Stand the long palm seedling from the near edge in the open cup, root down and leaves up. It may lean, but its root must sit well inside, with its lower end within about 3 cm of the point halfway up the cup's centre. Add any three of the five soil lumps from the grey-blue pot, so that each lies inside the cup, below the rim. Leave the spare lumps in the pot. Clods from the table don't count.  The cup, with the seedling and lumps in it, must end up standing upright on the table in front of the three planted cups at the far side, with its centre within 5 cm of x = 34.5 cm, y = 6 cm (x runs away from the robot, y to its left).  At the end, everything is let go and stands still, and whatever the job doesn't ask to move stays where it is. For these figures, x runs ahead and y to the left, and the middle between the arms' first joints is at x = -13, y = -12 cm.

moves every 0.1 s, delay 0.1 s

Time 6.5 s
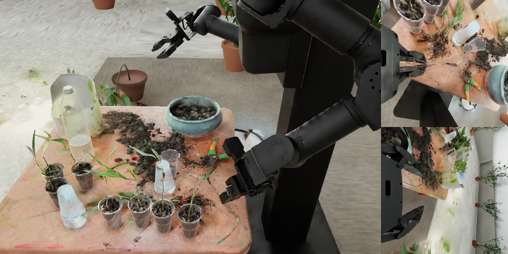C534 R451647612423557471465501594095e565604573 L527700438475588539590507543003e600575411

L484469537488509517498e512482500
L478457539490507519498e512481500
L474449537493504520498e511482500
L476452529495502518498e508485500
L486467519498501511498e505490500
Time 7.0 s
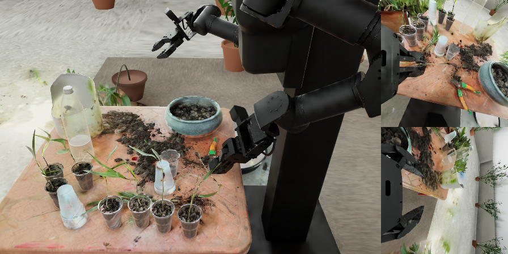C534 R451647612423557471465501594095e565604573 L514681452449582525585544528003e605568411

L497487510500501504498e502496499
L501498503
hold
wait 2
L499499501499501500498e499501499
L495497500497504502498e498502498
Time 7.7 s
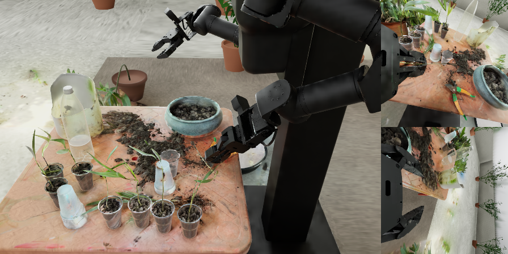C534 R451647612423557471465501594095e565604573 L512675455444579524582550527003e606565411

L487493500495507506498e496503495
L480490500493511509498e493505492
L475487501491514511498e491506490
L471484501488516513498e489507488
L469482502486518515498e487508487
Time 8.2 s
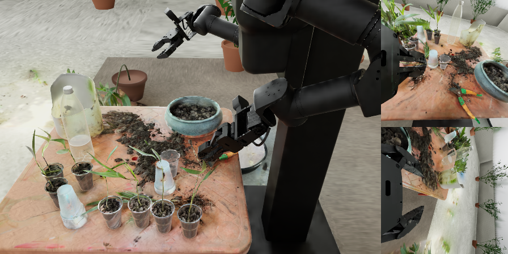C534 R451647612423557471465501594095e565604573 L505671456439575525579561508003e604567408

L469479507486521516498e485508486
L469478509485522517498e484507485
L469477509483522518498e482507484
L471478511482523518498e481507484
L475479513481524518498e481506484
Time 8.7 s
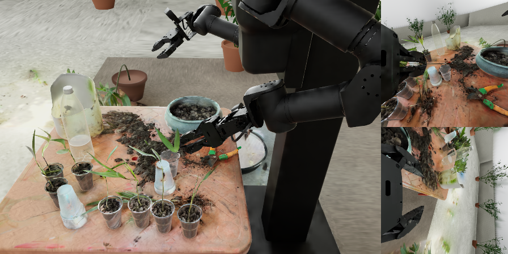C534 R451647612423557471465501594095e565604573 L488659459428562531547577457003e595570400

L477480512481523518498e481505485
L480481512481522518498e481504485
L482483510481520517498e481503486
L485486510482519516498e482502487
L487489509483517514498e483502488
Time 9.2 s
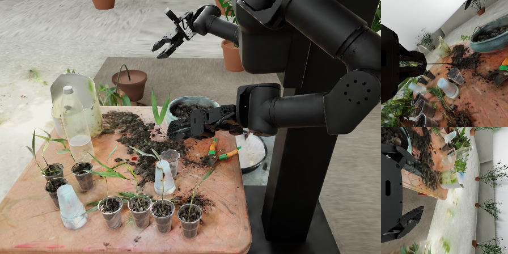C534 R451647612423557471465501594095e565604573 L479651464424552540504564423003e587572393

L490491506485515513498e485501490
L491492505487513511498e487500491
L493496503489510508498e489500493
L494496502492507507498e492500495
L496497501496504504498e495500497
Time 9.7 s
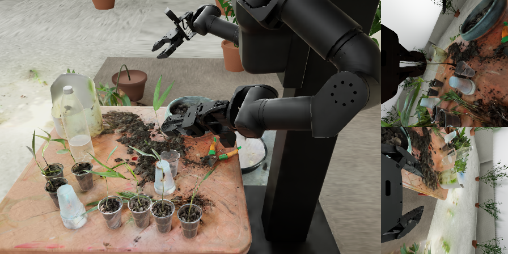C534 R451647612423557471465501594095e565604573 L474646467425547547469538413003e580572388

Le498500499
hold
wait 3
L498506498e500503502
L498521495499500501498e502512510
L500538494e505521519
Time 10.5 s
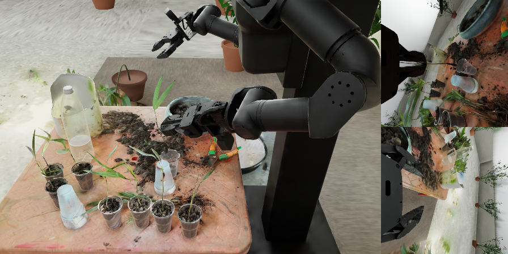C534 R451647612423557471465501594095e565604573 L473648467425546548465534413003e579574389

L503547498e505526524
L504543503e502524524
L503529506e500517517
L501512504e500508508
L500502502
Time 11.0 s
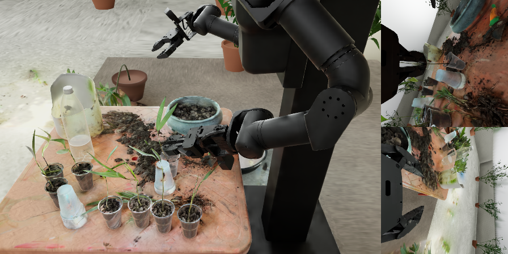C534 R451647612423557471465501594095e565604573 L474665467425546547466534412003e580583397

hold
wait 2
L500500501501500499540
L500500501501500499540
L500499501500500500540
L500499500500500500540
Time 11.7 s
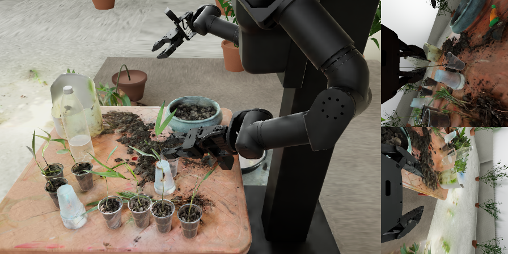C534 R451647612423557471465501594095e565604573 L474666467425547547466534412033e580584398

L500499500500500500540
L500499500500500500530
L500500500500500500517
L500500500500500500507
hold
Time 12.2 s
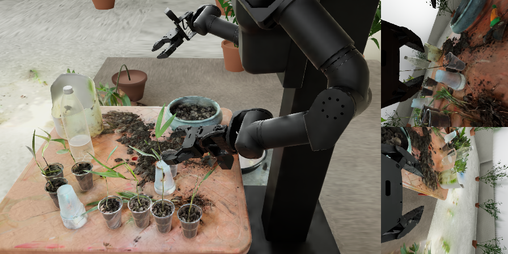C534 R451647612423557471465501594095e565604573 L474666467425546547466534412079e580583398

hold
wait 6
L507502495499499499500e503495497
L525505482497497498500e510484492
L545506471496496497500e517471486
L556505466495496496500e518464484
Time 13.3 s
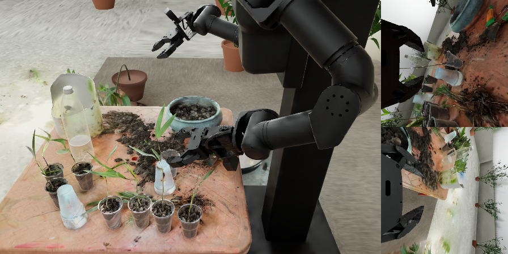C534 R451647612423557471465501594095e565604573 L480666463424548544469533411080e582580396

L554502469495496496500e515465485
L539500480497497497500e509475490
L518500493e504489496
L505500499
hold
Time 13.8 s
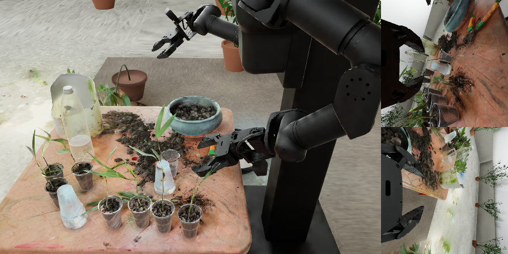C534 R451647612423557471465501594095e566604574 L498667452424553537475529408080e588568391

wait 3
R502501498502498498500e503498505
R508504491508491493500e511492517
R519510480515482487500e521483533
R532518469519474482500e527474545
R547528460519470479500e528466550
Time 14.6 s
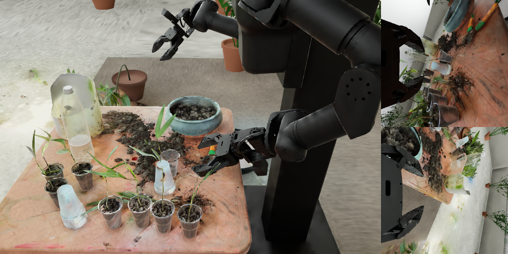C534 R456650606436570469450493586095e570600582 L498667452424553537475529408080e588568391

R560533455518469478500e525460550
R568533457515470478500e519460545
R564527465511475481500e511466535
R545517478506485488500e506477522
R521507490502494495500e503489509
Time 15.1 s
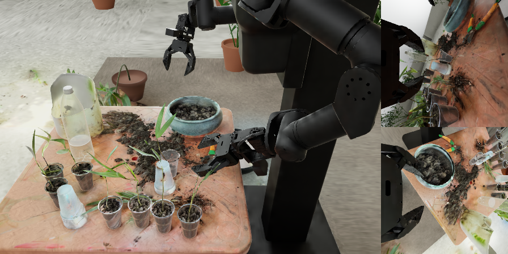C534 R483663587479593470415498552095e579584602 L498667452424553537475529408080e588568391

R507502498
hold
hold
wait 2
R500502497501499500500e498500502
R500506488502497499500e493499505
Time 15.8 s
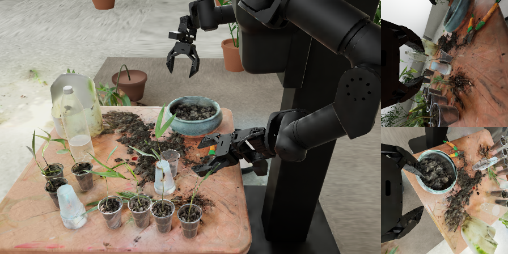C534 R487665585483594470413499549095e579581605 L498667452424553537475529408080e588568391

R503510476503495498500e487499509
R506512469504493497500e483498511
R512513467506492497500e480497513
R517513470507492497500e480496514
R522512476507492496500e481494513
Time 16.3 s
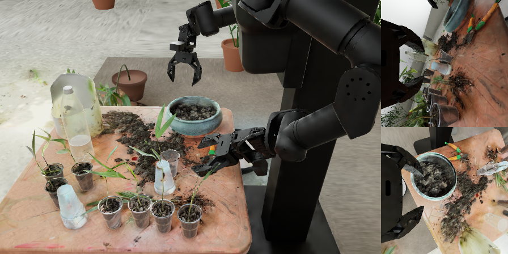C534 R491671574489597477409500542095e573580609 L498667452424553537475529408080e588568391

R522510485507493497500e483494512
R519506492506494498500e487494510
R513503496504496499500e492496506
R504501498e496499502
hold
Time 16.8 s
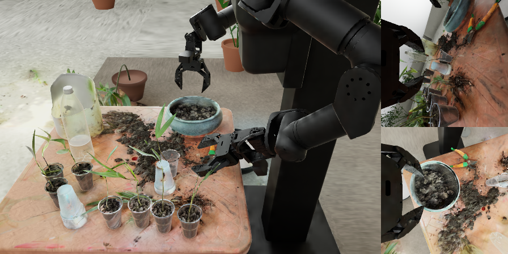C534 R501675568495599486406500534095e567578614 L498667452424553537475529408080e588568391

R498499500
hold
hold
hold
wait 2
R501501499500499500460 L500500500510493495500
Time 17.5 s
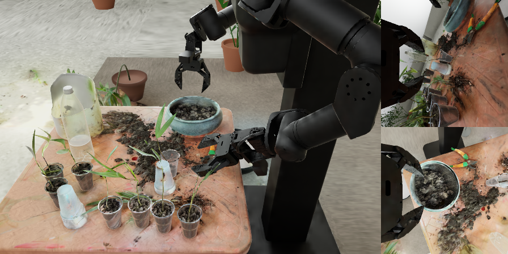C534 R500675568495599486406500533095e567578614 L498667452424553537475529408080e588568391

R501501497500498500460 L500500500520486490500
R501502494500497500460 L500500500530479485500
R501503493500496500470 L500500500536475482500
R502504491500495500485 L500499502538473481500
R502505490500494500493 L500499502539473481500
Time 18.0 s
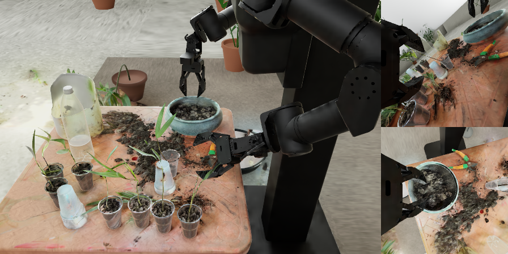C534 R501676566495599486404499529049e566578614 L498667451425554537517571432080e590567392

R502506488500494500500 L500498501537475482500
R502507489500494500500 L499499500533477484500
R501505491500496499500 L499498500523484489500
R501505493500497499500 L500499500518487491500
R500506492500497500500 L500499500519486490500
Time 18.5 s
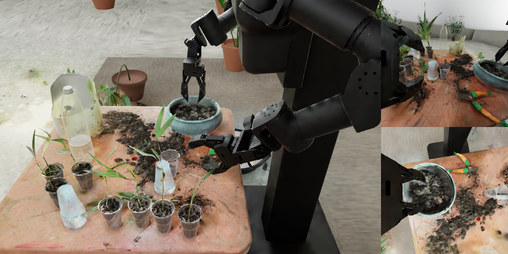C534 R502678561497599486402500520045e563580613 L498667451425554538556583494080e593566394

R501507492500497500500 L499499501519486491500
R501506492499497500500 L499499500517488492500
R501504495 L500501499511493495500
R501504496500499500500 L500502498510493495500
R501505495 L501501499513490493500
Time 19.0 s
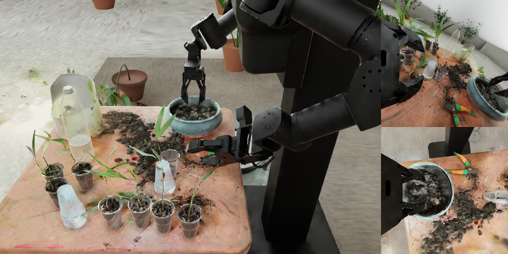C534 R502681558498599486401500515045e562582612 L498667452425553539565570529080e594567396

R500505495500498500500 L500500500514490493500
R500505496 L501501500513491493500
R500504496 L500502499511492494500
R501504496 L500501499510493495500
R500503497 L500501499507495497500
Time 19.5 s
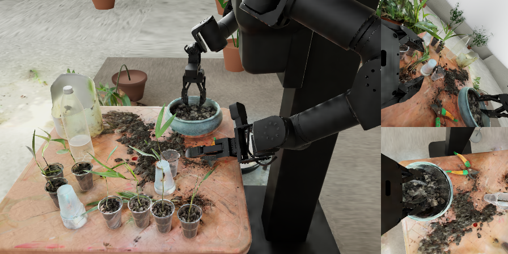C534 R503683556498599487401500513045e561583611 L498667452425553539565553554080e596567398

R500503497499499500500 L500501499508494496500
R499503497 L500501499512491494500
R500504498 L500500499513490493500
R500504498 L500501499513491493500
R500504497500499500500 L500500500513491494500
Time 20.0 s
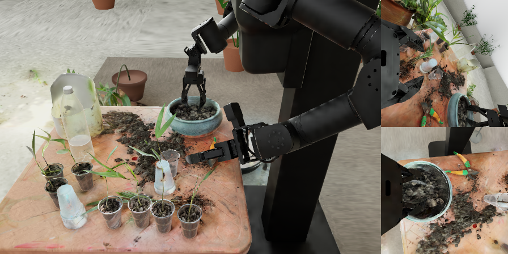C534 R503685555498599486401500512045e561584610 L498667452425553539561534572080e597568400

R500503497 L500501499512491494500
R500503497 L500501499513490494500
R500504497 L500501499514489493500
R500504497 L500501500515490492500
R500503497 L500500500510493495500
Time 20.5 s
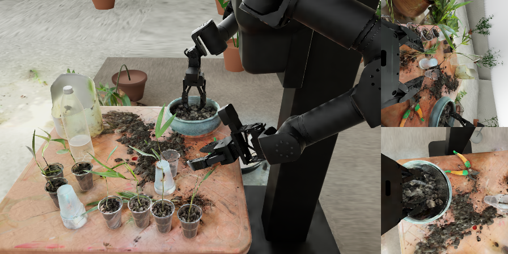C534 R503686555498599486401500511045e561585609 L498668452425553539549506587080e599568403

R500501498 L499500499503497499500
hold
hold
hold
R499508499
R499516499
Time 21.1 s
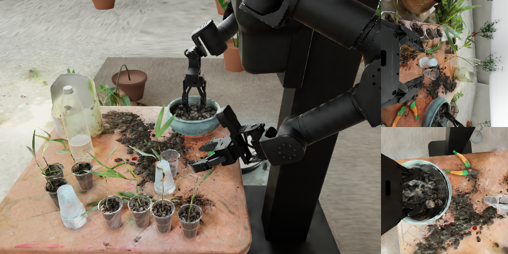C534 R503687554498599486401500511045e561586609 L498668452424553539546500589080e600569404

R501519498
R501518497
R500513497
R500508498
R500504499500500500494
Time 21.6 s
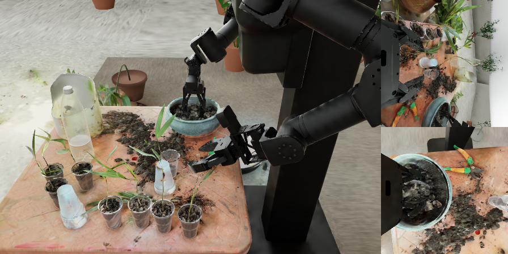C534 R503695553498599486401500511045e561589606 L498668452424553539545500589080e600569404

R501501499500499500494
R500500500500499500488
R500500500500500500488
R500500501500500500488
R500500501500500500488
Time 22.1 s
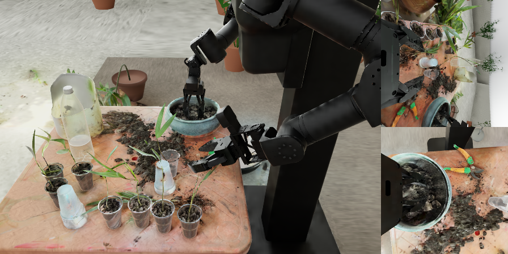C534 R503695553498599486401500511031e561589605 L498668452424553539545500589080e600569404

R500500500500500500488
R500500500500500500488
R500500500500500500488
R500500500500500500494
R500500500500500500494
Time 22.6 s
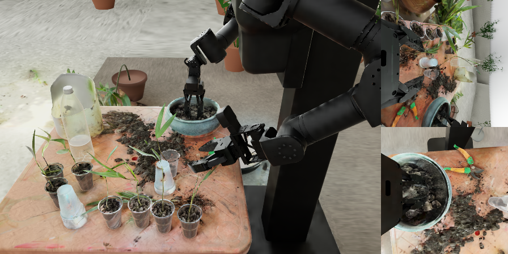C534 R503695553498599486401500511024e561588606 L498668452424553539545500589080e600569404

R500487502500500500494
R501473504500500500504
R499457503499500500500
R499448500498500500500
R494462485494500502500
